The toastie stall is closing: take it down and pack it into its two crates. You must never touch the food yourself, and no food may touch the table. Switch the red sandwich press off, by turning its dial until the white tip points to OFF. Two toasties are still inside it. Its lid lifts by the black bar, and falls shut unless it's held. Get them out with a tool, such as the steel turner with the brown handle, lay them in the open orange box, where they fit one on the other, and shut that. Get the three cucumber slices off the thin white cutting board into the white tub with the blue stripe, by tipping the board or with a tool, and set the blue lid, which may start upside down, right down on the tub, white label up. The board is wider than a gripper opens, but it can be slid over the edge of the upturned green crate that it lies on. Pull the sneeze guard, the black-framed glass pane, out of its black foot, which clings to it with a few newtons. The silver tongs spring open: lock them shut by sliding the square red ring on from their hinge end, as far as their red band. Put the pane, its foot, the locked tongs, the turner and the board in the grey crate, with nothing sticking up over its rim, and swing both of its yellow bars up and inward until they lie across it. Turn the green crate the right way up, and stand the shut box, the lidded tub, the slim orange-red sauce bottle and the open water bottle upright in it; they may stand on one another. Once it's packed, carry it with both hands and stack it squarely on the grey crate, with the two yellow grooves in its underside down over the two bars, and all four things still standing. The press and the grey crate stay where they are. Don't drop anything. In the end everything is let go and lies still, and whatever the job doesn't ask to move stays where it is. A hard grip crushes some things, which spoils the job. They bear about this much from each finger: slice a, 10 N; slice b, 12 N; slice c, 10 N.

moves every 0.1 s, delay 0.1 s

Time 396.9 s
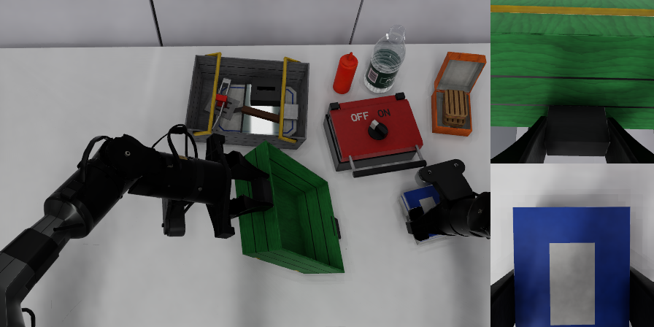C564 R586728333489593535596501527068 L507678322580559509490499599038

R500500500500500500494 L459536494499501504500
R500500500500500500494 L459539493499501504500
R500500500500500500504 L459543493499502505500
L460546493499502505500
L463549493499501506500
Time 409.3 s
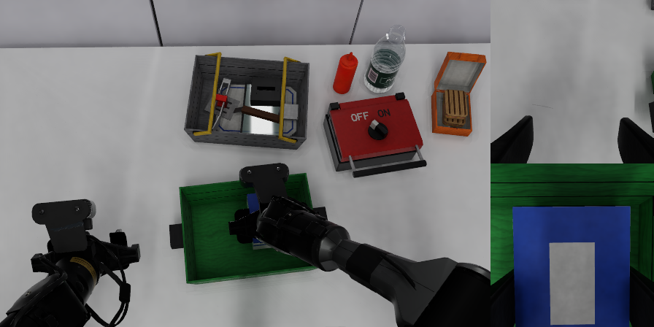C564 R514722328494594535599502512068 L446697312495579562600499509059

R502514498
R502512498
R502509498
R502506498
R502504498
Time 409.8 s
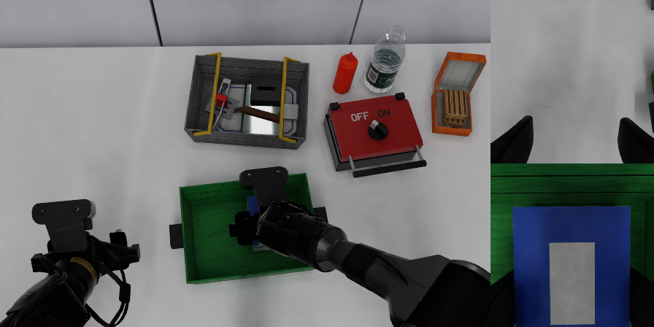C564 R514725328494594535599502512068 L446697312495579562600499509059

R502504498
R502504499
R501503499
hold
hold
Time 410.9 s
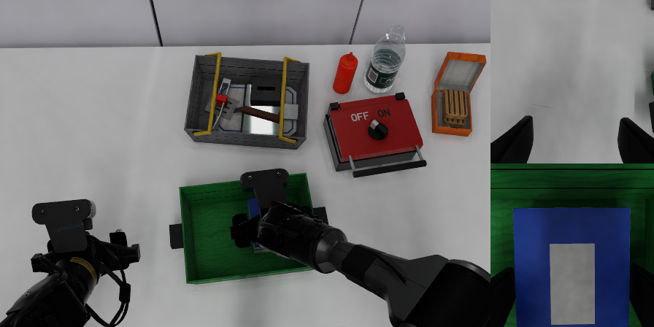C564 R514726328495594535599501513080 L446697312495579562600499509059

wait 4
R500485499
R500471499
R502459500
R503453500
R516461505
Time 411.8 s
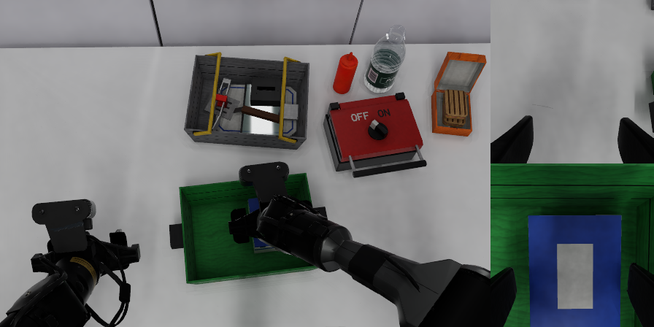C564 R513716328494593535599502514080 L446697312495579562600499509059

R529471511501501499500
R534480514
R537488515502502499500
R540493515502502499500
R543495516502502500500
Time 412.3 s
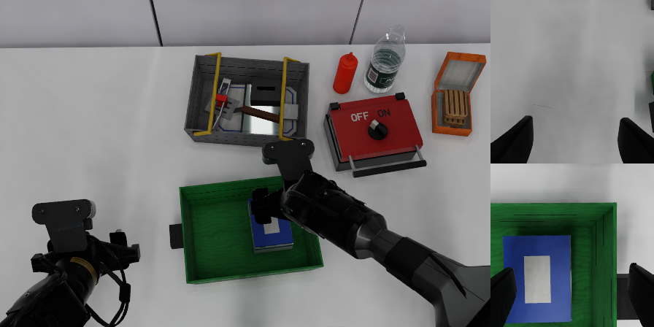C564 R526708333496593537599500511080 L446697312495579562600499509059

R529495513
R528495514503501500500
R531495515503501501500
R538494518504501501500
R529494514503500501500
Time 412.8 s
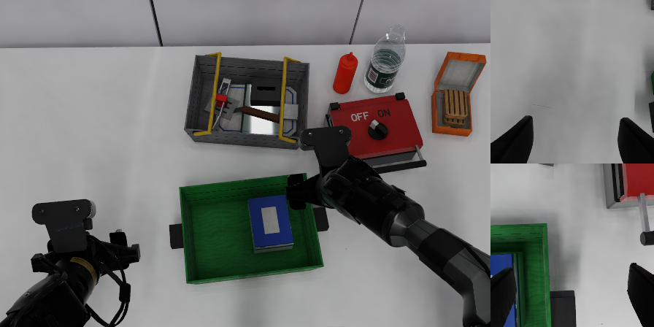C564 R540707340497592539600499509080 L446697312495579562600499509059

R527494515504501501500
R530493517504501501500
R536493521505502501500
R527494515504501501500
R526493516504502501500
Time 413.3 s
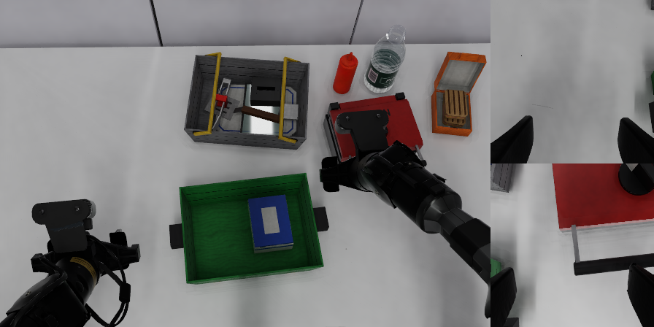C564 R553706347498590543600499507080 L446697312495579562600499509059

R528491519505502501500
R534490524506503501500
R524490519506502501500
R523489522506502501500
R525489525507502501500
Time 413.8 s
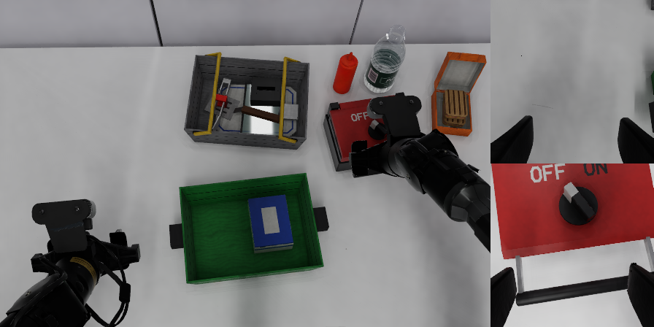C564 R564704353499588548600499504080 L446697312495579562600499509059

R532488530508503501500
R523492523506502501500
R523492523506502501500
R526491526506502501500
R531490530507503501500
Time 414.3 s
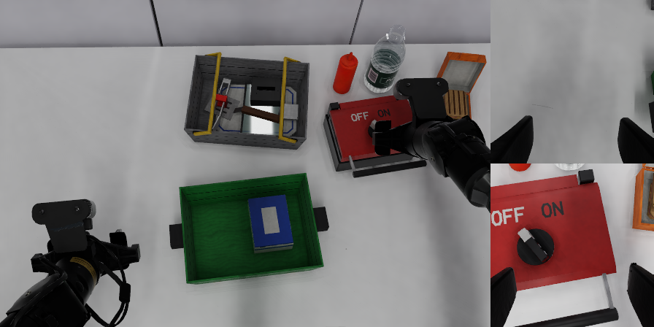C564 R575701363501584554600499500080 L446697312495579562600499509059

R523491523506503501500
R523492523506503501500
R526492526507503501500
R532491531508503500500
R524492524507502500500
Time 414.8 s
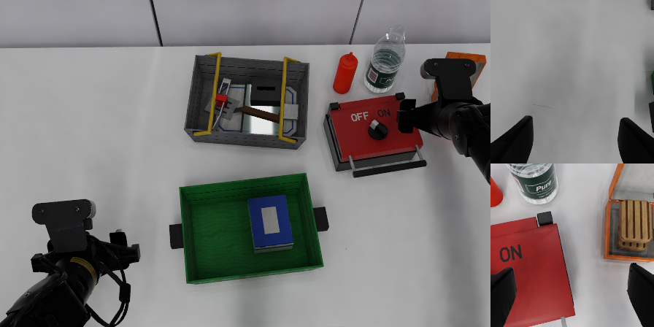C564 R586700373503580560600499496080 L446697312495579562600499509059

R524493524506502500500
R527493527507503501500
R530492530507503501500
R524493523506503501500
R521493520506502500500
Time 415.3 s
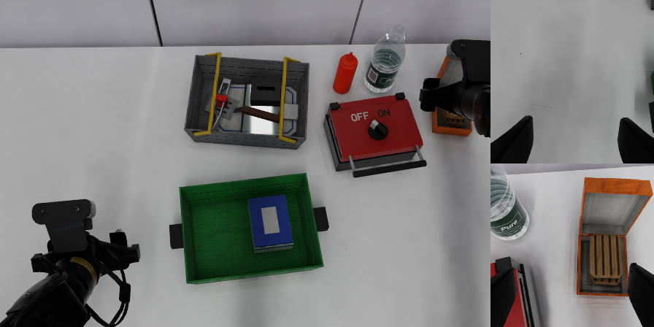C564 R596699382505576565600500492080 L446697312495579562600499509059

R518493518506502500500
R518493518505502500500
R516493516505502501500
R513494513504501501500
R511494511504501500500
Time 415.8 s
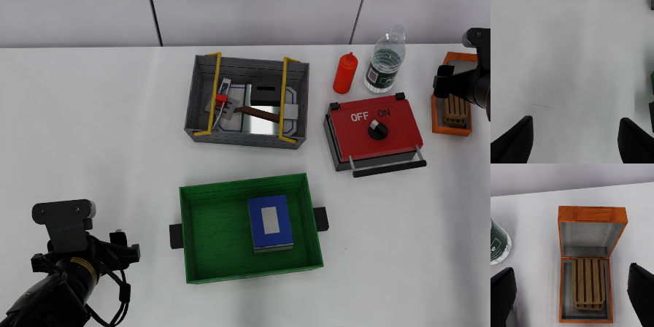C564 R602698388506573568600500490080 L446697312495579562600499509059

R510494510504501500500
R509494510504501500500
R510494509503501500500
R510494509503501500500
R508494507503501501500
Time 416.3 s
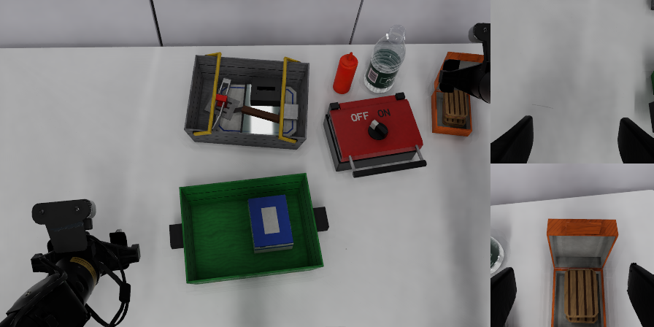C564 R605698391507571570599500490080 L446697312495579562600499509059

R506495505
R504495503
R503495503
R503495502
R503495502
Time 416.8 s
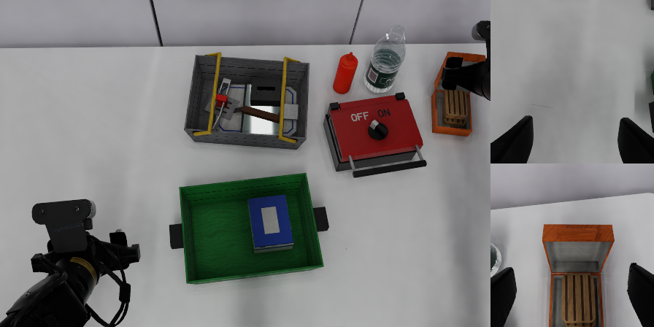C564 R605698391507571570599501490080 L446697312495579562600499509059

R503496502
R502496502
R501497502
hold
hold
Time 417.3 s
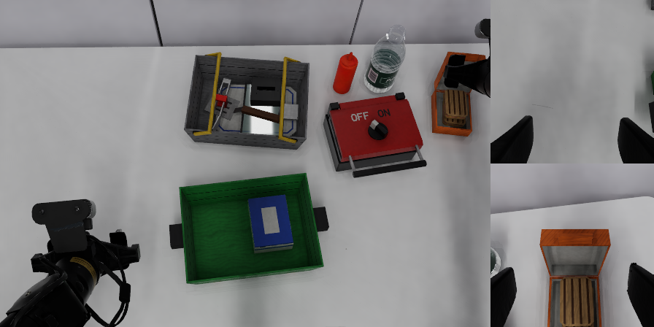C564 R606697392507570571599501489080 L446697312495579562600499509059

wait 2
R500501500500500500494
R500501500500500499494
R500500500500500500488
R500501499500500500488
R500501499499500500488
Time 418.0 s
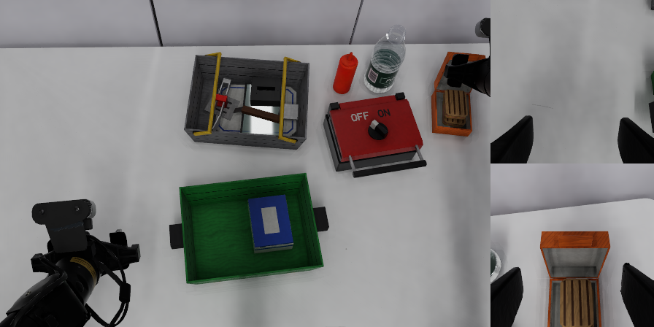C564 R606697392507570571599501489065 L446697312495579562600499509059

R500501499499500500488
R500501499499500500488
R499501499499500500488
R500501499500500500488
R500501499500500500488
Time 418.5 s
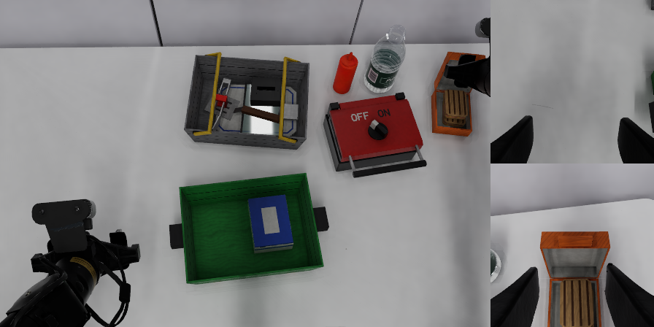C564 R606697392507570571599501489043 L446697312495579562600499509059

R500501499499500500488
R500501499500500500488
R500501499500500500488
R500501499500500500488
R500501499500500500492
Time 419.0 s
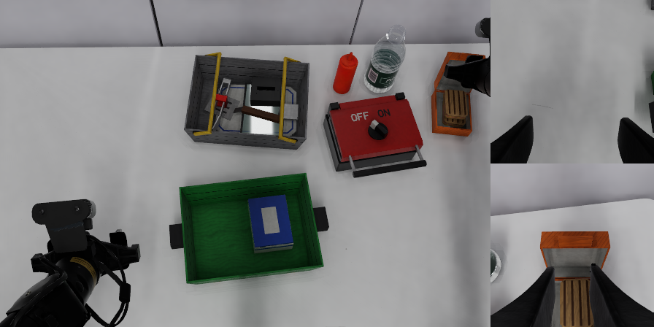C564 R606697392507570571599501489020 L446697312495579562600499509059

hold
hold
hold
hold
R502498515
R505498530
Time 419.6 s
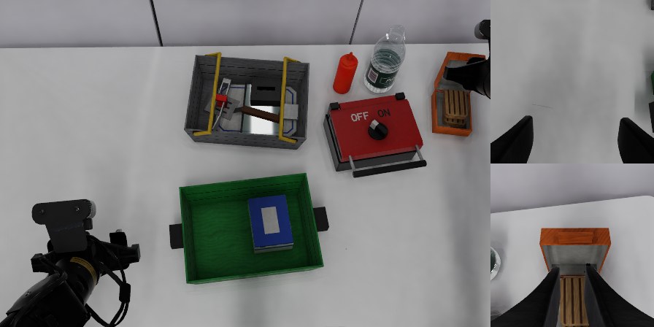C564 R606697393507570571599501489017 L446697312495579562600499509059

R506500539
R506503540
R505512533
R504518526
R501521505
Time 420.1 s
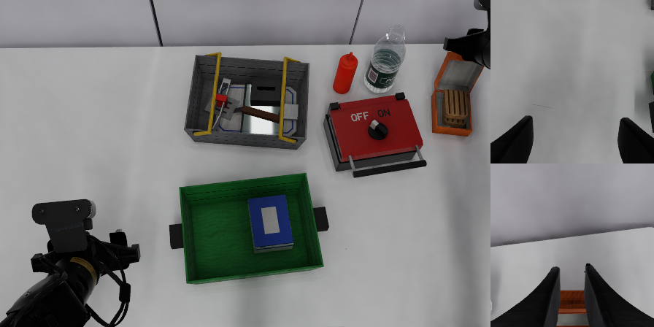C564 R609699409507568573599501489017 L446697312495579562600499509059

R499520487
R497512474498501500500
R497504468
R496506463
R496507462
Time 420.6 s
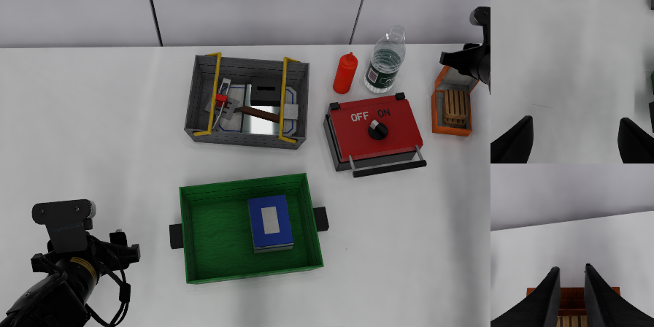C564 R608702400507570571599501488017 L446697312495579562600499509059

R496511464497500500500
R497509466497500500500
R498509472497500500500
R499509477497500500500
R499509482497500500500
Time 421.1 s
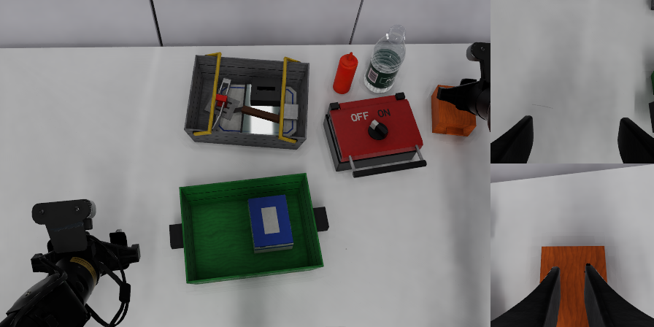C564 R606709385507574566599502488017 L446697312495579562600499509059

R500504489
R500503491498500500500
R500502492
R501502492499500500500
R500503492498500500500
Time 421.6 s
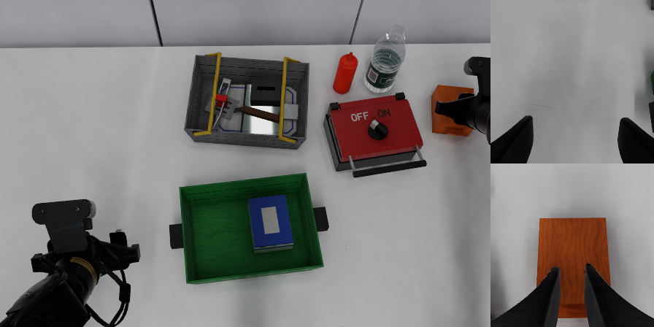C564 R605712380506577564599502488017 L446697312495579562600499509059

R500502493
R500502493
R500503493499500500500
R500501495
R501499498
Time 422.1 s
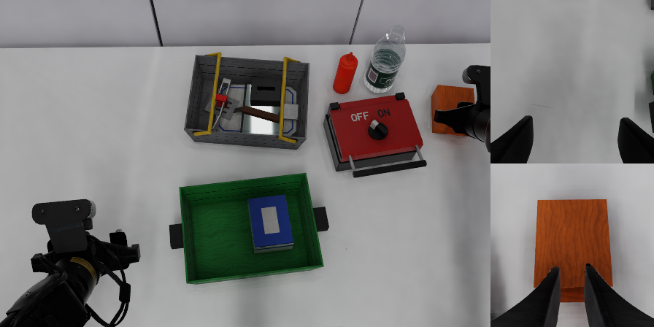C564 R605714377506579561599502488017 L446697312495579562600499509059

R501497500
R501496501
R501496501
R501496501
R501497500
R501498500
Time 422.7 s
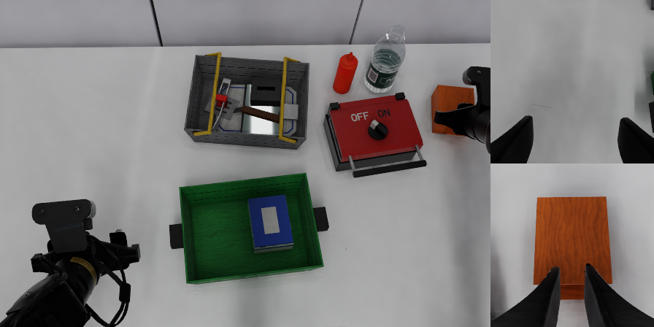C564 R605714377506578562599502488017 L446697312495579562600499509059

hold
hold
hold
R500500500499500499540
R500500500499500499540
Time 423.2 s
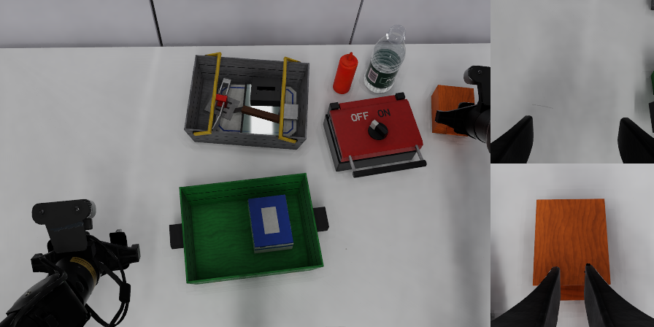C564 R605713377506578562599501488032 L446697312495579562600499509059

R500500500499500500540
R499500500500500500535
R499500500500500501522
R499500500500500501507
hold
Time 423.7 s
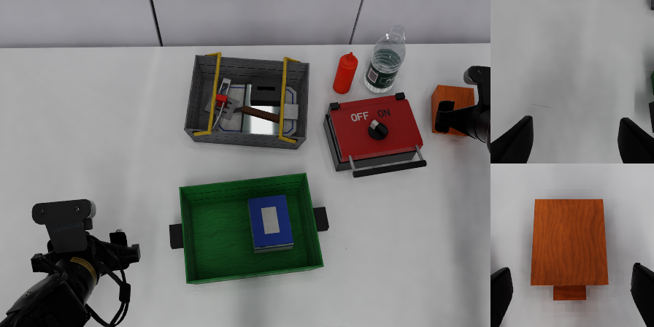C564 R605713377507578562599501488086 L446697312495579562600499509059

hold
hold
hold
hold
R501513506
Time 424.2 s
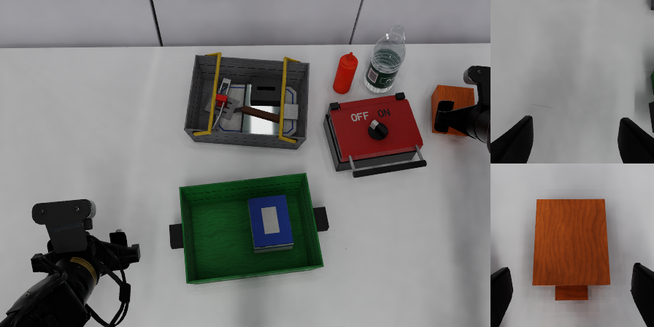C564 R605713377506578562599501488086 L446697312495579562600499509059

R501524511
R501524512
R502523514
R502519515
R502516515
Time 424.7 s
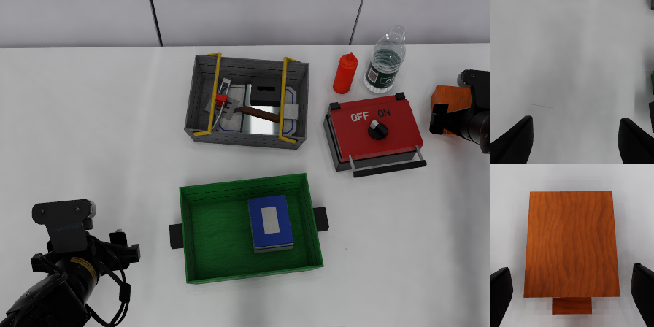C564 R605721381506579561599501489086 L446697312495579562600499509059

R501512511
R501510510
R501509510
R501509510
R501510509
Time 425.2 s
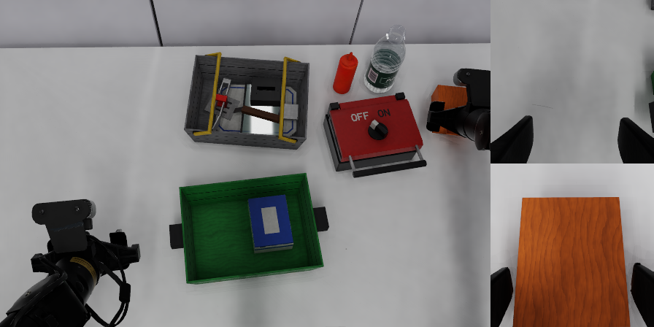C564 R606725384506579561599502489086 L446697312495579562600499509059

R500510508
R500510508
R500508508
R500506506
R500504505
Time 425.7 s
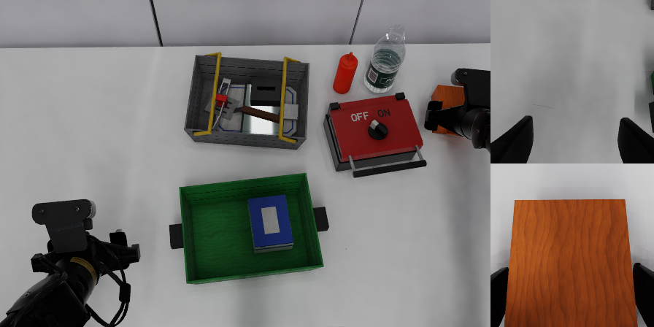C564 R606728386506579561599502488086 L446697312495579562600499509059

R499503504
R500502503
R499503503
R499503503
R499502502
hold
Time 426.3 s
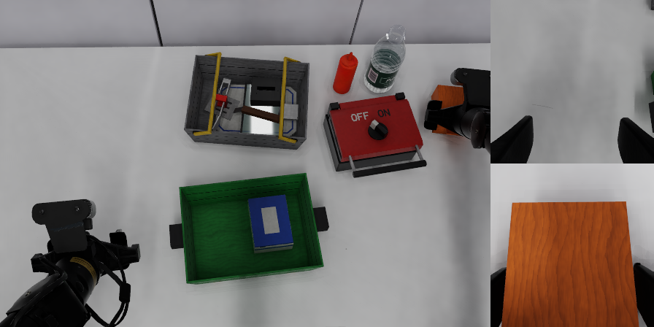C564 R606728386506579562599502488086 L446697312495579562600499509059

hold
hold
hold
hold
R500501500500500499460
R500501500500500499460
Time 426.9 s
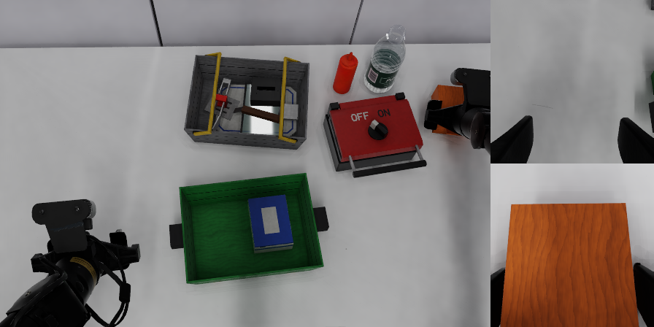C564 R607728387507578562599501488071 L446697312495579562600499509059

R500500500500500500460
R500501499500500500460
R500501499500500500460
R500501499500500500460
hold
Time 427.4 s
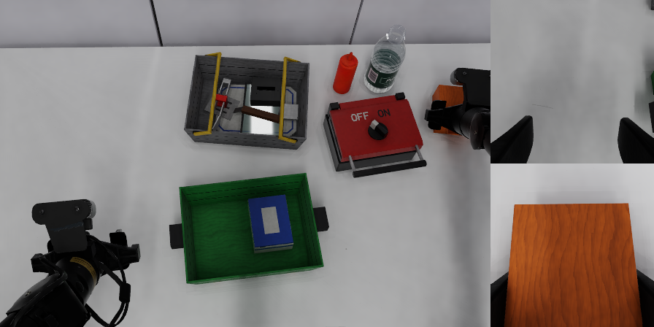C564 R607728387507578562599501488070 L446697312495579562600499509059

hold
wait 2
R498483491
R497466481
R488451475
R481440476501498500490
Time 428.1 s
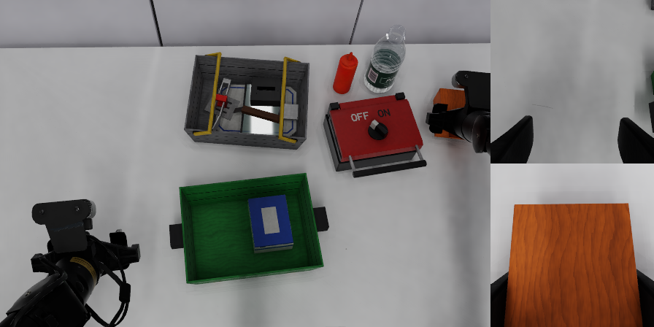C564 R606723381507579561599501488070 L446697312495579562600499509059

R470438477
R462442476501497500490
R456449473500497500490
R453453470500496500490
R457464472500497499490
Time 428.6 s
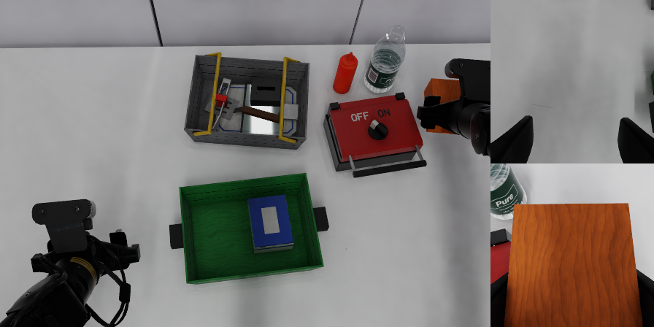C564 R589701372503578563600502493070 L446697312495579562600499509059

R461474474500498499490
R465480476500498499490
R478486483
R477488483500499500490
R473489482500499500490
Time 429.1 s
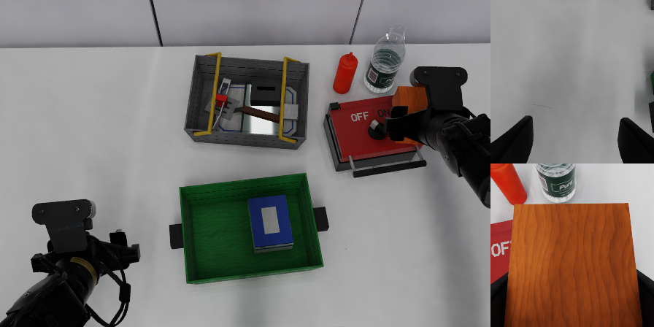C564 R575694364501578562600502497070 L446697312495579562600499509059

R468489478500498499490
R476489483
R477489483
R474489482501499499490
R469490478
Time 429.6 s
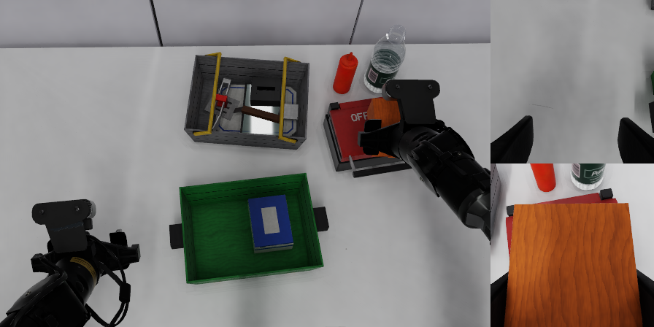C564 R562693356499579562600502500070 L446697312495579562600499509059

R478490484501499499490
R478490484501499500490
R475490482
R470490478500499499490
R478490484
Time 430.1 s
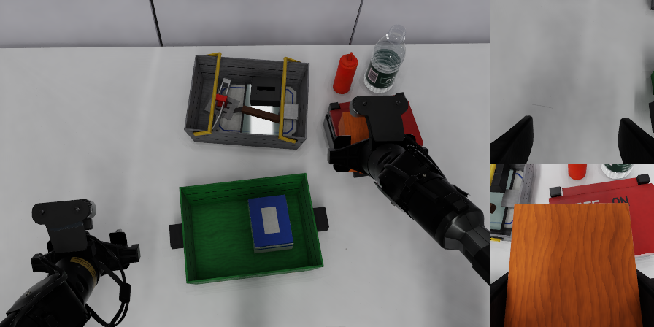C564 R548692349496579562600502504070 L446697312495579562600499509059

R479492484501499499490
R475492483
R470492480502499499490
R479492485
R480498486
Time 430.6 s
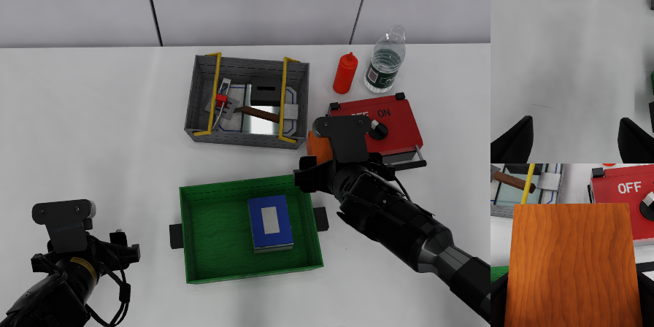C564 R535691341493579561600502508070 L446697312495579562600499509059

R478504486501500499490
R472509483
R480508488
R483513488501500498490
R483517488
